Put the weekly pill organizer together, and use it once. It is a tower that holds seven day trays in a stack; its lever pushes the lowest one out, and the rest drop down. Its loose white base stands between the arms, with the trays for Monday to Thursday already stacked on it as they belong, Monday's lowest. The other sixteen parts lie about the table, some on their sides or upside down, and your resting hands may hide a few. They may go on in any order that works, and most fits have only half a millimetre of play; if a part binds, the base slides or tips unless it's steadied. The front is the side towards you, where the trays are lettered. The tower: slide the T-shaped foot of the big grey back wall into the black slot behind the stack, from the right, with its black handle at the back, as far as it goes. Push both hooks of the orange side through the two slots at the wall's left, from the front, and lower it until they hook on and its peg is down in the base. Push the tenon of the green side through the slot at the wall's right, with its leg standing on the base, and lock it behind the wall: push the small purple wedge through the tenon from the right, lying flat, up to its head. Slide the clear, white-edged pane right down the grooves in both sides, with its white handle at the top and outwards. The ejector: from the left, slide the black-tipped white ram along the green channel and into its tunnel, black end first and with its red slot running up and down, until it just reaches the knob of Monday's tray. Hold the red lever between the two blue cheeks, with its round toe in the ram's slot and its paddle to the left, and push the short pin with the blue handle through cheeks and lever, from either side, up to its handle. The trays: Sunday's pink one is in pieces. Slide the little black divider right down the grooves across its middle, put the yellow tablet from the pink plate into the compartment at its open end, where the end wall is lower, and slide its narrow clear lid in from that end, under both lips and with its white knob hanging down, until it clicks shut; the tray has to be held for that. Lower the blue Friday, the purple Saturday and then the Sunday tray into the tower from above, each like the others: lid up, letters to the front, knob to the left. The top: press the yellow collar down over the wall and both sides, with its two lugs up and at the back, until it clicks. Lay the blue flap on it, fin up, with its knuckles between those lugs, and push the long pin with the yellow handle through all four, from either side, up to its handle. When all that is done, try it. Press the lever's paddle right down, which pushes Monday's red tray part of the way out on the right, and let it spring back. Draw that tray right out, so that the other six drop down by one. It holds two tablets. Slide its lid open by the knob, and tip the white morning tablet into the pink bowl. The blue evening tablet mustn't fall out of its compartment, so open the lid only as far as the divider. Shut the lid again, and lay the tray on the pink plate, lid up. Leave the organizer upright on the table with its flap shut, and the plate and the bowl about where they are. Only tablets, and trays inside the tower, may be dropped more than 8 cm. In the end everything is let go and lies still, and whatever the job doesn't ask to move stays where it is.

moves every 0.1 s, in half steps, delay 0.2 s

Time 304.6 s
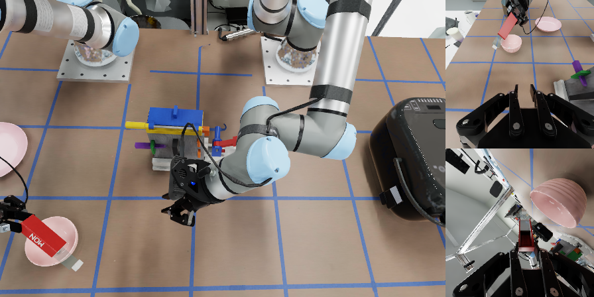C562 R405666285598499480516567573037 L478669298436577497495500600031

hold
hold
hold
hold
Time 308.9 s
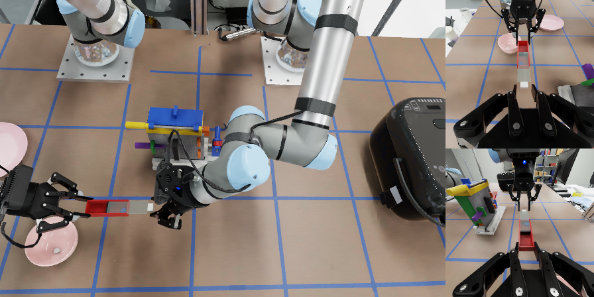C562 R433675297582557504505500400037 L471676298436577497496500600037

L498502499500500500465
L498502499500500500468
L498502499500500500478
L498502499500500500482
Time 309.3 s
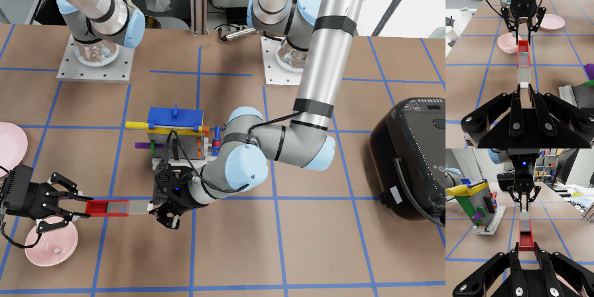C562 R433675297582557504505500400037 L470676298436577497496500600020

L498500499500500500482
L500500500500500500482
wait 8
L489500499
L479500500
L466500499
L455500498
L451500498
L446500497
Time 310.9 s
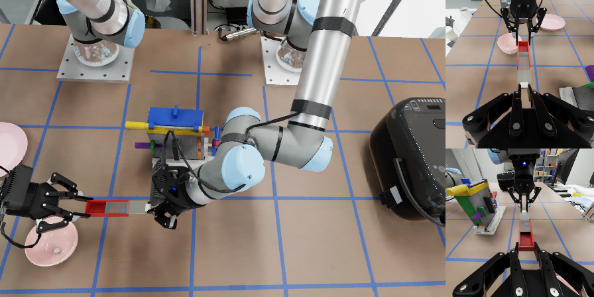C562 R433675297582557504505500400037 L468676298436577497496500600018

L451500498
L455500498
L464500498
L470500500
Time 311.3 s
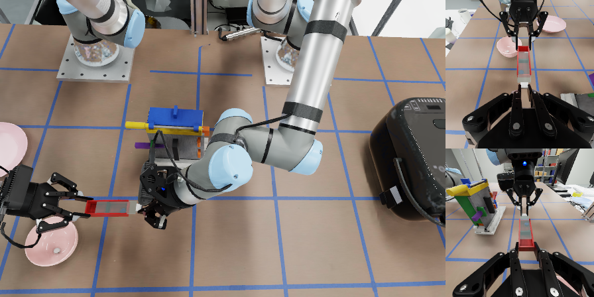C562 R433675297582557504505500400037 L463676298436577497496500600018

L476500498
L479500500
L484502500
L488502500
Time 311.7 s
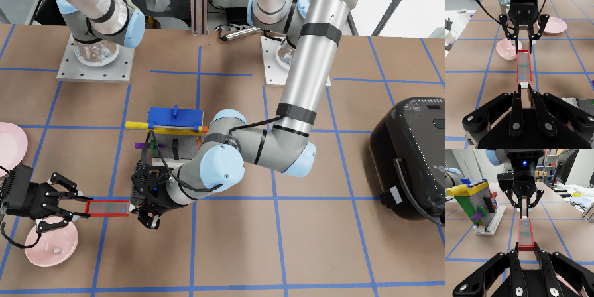C562 R433675297582557504505500400037 L459676298436577497496500600018

L493502501
L494500499
L496500500
L496500500
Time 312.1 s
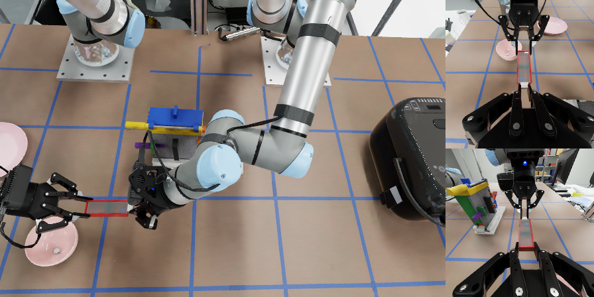C562 R433675297582557504505500400037 L458676297436577497495500600018

L496500500
L496500500
L496500503
L496500503
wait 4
L497500501500500500514
L497500501500500500514
L497500501500500500514
L497500501500500500514
L497500501500500500513
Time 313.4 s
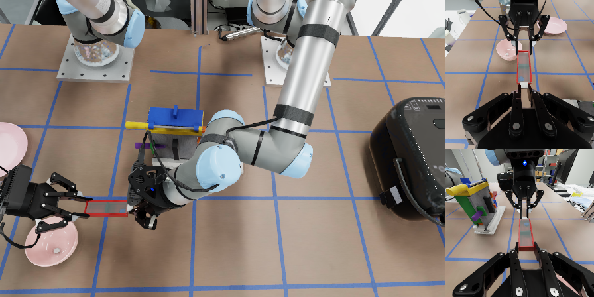C562 R433676297582557504505500400037 L458676297436577497495500600018

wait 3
L509490500
L518478501
L527466501
L537454503
R483502509501506503490 L535456503
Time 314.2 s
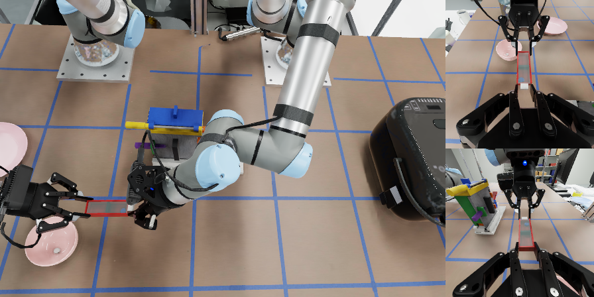C562 R433675297582557504505500400037 L458676297436577497495500600031

R466504520502512505490 L532462504
R429508541502524508490 L523472504
R398510560502536513490 L515482502
R366514579504546514490 L511488501
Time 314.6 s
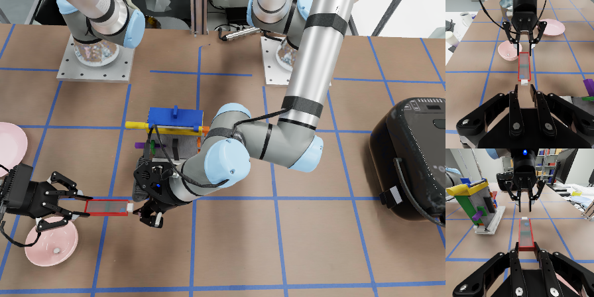C562 R432676298582558503503501400037 L462671298436577497495500600031

R347518593505554516490 L506494501
R333520601506560515490 L503496502
R328520606504564514490 L503496502
R325520608503566511490
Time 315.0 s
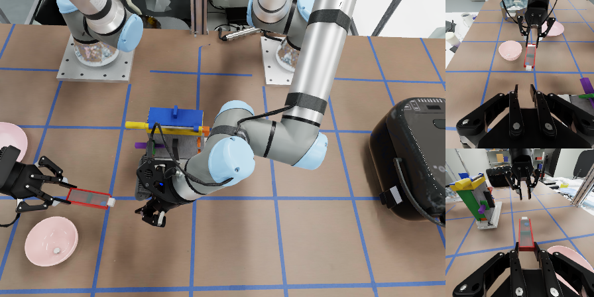C562 R417678307578562490486502401037 L463669298436577497495500600031

R324520610502566508490
R324520610501566507490
R324520610501566507490
R324520610500566504490
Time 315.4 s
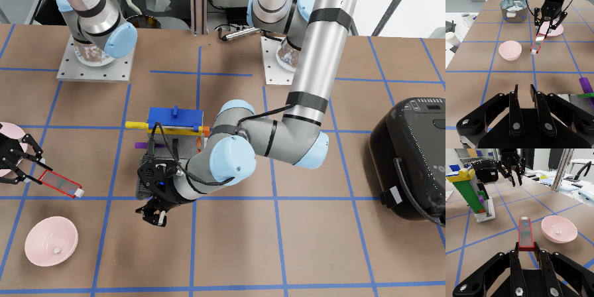C562 R396680319570566471460502408037 L464669298436577497495500600031

R321520611498566503490
R321520611497566501490
R321520611496568500490
R328518606494564499490
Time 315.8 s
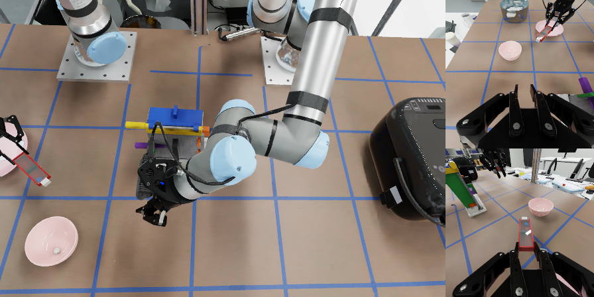C562 R375683333558567453436501423037 L464669298436577497495500600031

R335518602492562498490
R355516591493554496490
R373514580493548496490
R400510563493536496490
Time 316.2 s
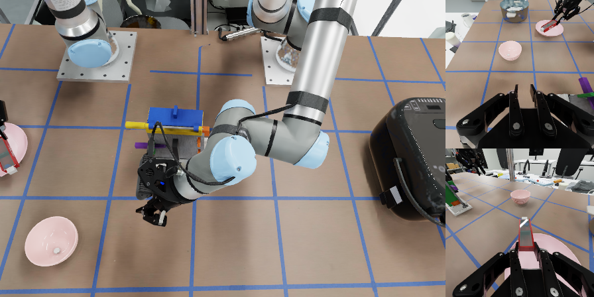C562 R354685345544565438418500443037 L464669298436577497495500600031

R423508548495528497490
R450506532497518498490
R469504519498512499490
R482502511500506500490
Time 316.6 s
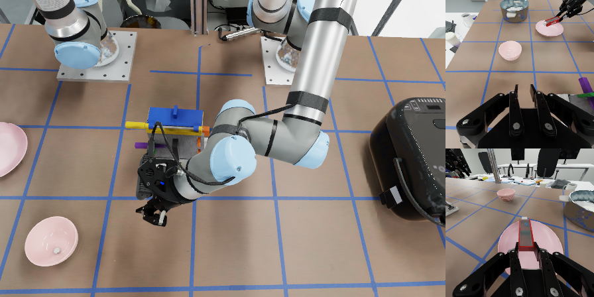C562 R341686353534563430410500457037 L464669298436577497495500600031

R490500506
R495500504
hold
hold
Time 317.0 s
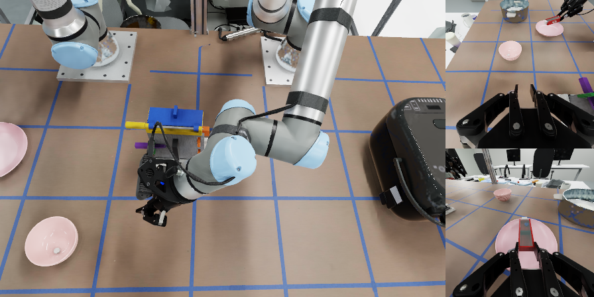C562 R338687355531562428408500460037 L464669298436577497495500600031

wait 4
R501518498
R501536498
R501554498
R501566498
R501562498
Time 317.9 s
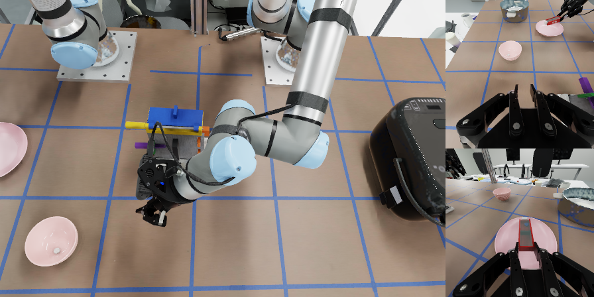C562 R338688355531563429408500461037 L464669298436577497495500600031

R501556498
R501544498
R501536498
R501524498
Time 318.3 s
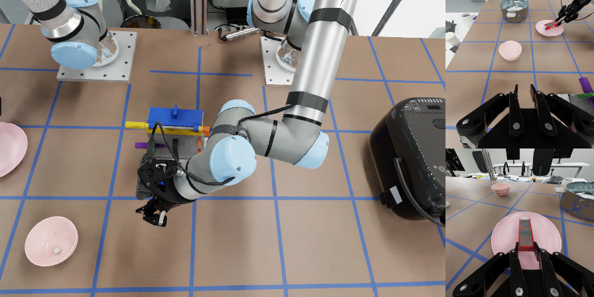C562 R338695355531563429408500461037 L464669298436577497495500600031

R503514499
R503508499
R503504499
hold
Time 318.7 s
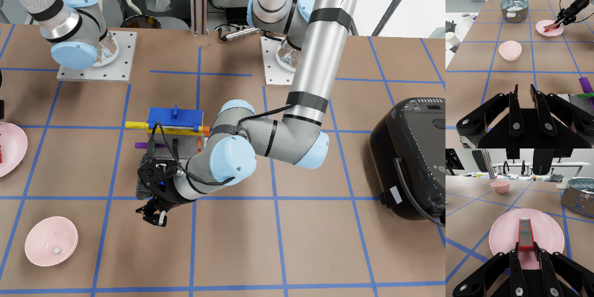C562 R338699355531563429408500461037 L464669298436577497495500600031

hold
hold
R501500498498500499516
R501500498498500499516
R500500500500500500516
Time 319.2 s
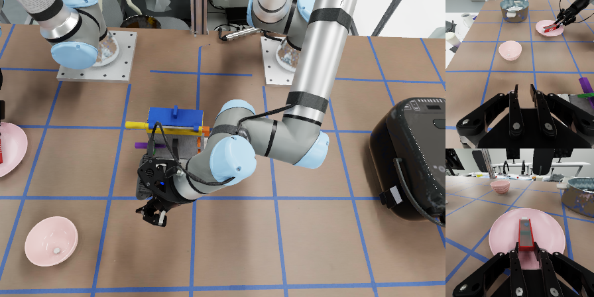C562 R338699355531563429408501461037 L464669298436577497495500600031

R500500500500500500516
R499500502500500500516
hold
hold
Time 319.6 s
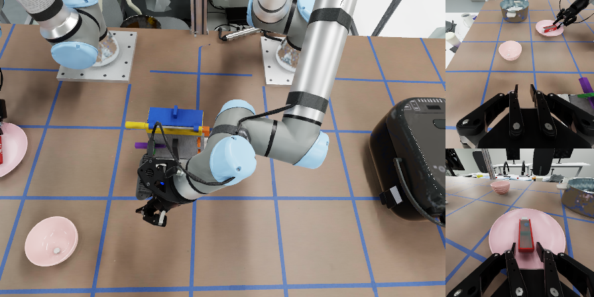C562 R338699355531562428408501461051 L464669298436577497495500600031

hold
R495480509 L500500500500500500540
R491460516 L500500500500500500540
R485420531 L500500500500500500540
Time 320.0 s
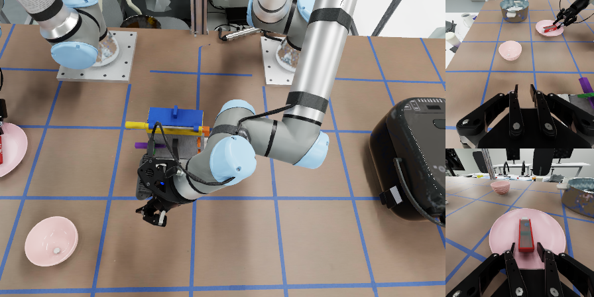C562 R338699355531562428408501461053 L464669298436577497495500600031

R482386540 L500500500500500500540
R480372544 L500500500500500500540
R482368545 L500500500500500500530
R486388538499500502535 L500500500500500500515
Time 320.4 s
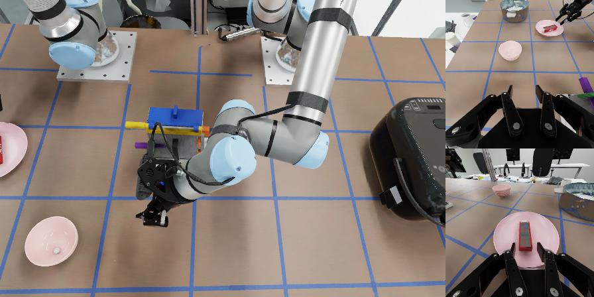C562 R337691358531562428408501461053 L464669298436577497495500600064

R488408530499500502535 L500500500500500500515
R494438519499500502535 L500500500500500500510
R496462511500500500535
R497478505500500500525
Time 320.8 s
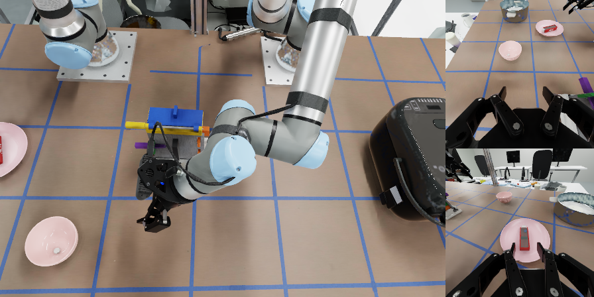C562 R335678363531562428408501461057 L464669298436577497495500600085

R498488503500500500511
R497494501
hold
hold
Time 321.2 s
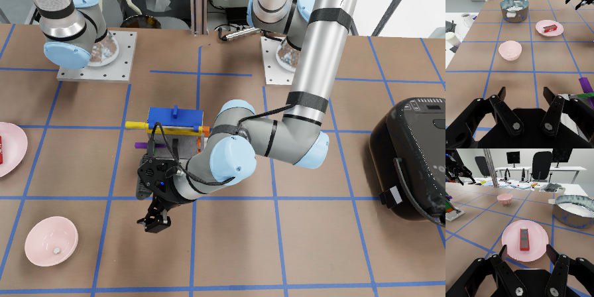C562 R335674364531562428408501461087 L464669298436577497495500600087

hold
hold
hold
hold
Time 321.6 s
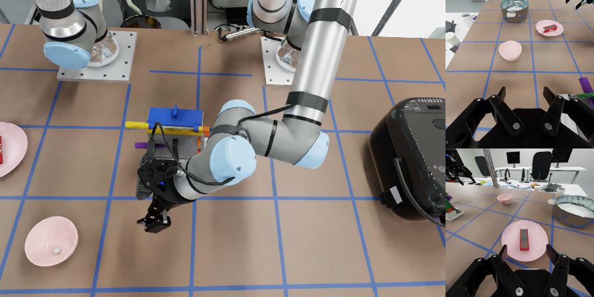C562 R334674364531562428408500461087 L464669298436577497495500600087

hold
hold
hold
hold
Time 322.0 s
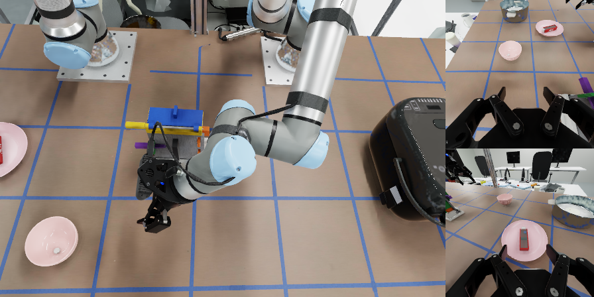C562 R334674364531562428408500461087 L464669298436577497495500600087

hold
hold
hold
hold
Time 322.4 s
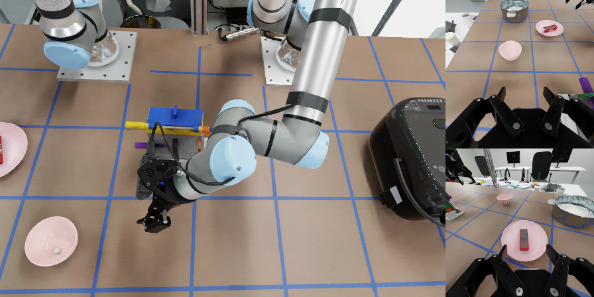C562 R334674364531562428408500461087 L464669298436577497495500600087

done
